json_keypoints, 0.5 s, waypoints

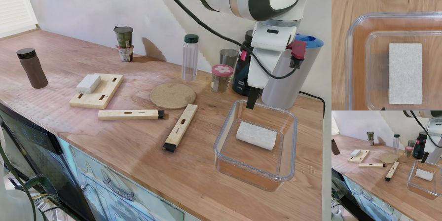R 526 -326 144, 0 0 -100, -100 -1 0, 60. Camera 1 -349 468, 68 40 -62, 49 -87 -1
{"arm": {"points": [526.4, -326.2, 264.0, 566.2, -325.9, 143.9, 486.1, -326.7, 144.1]}}

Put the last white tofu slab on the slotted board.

{"arm": {"points": [527.3, -365.0, 188.9, 574.1, -364.8, 68.8, 480.1, -365.6, 69.0]}}
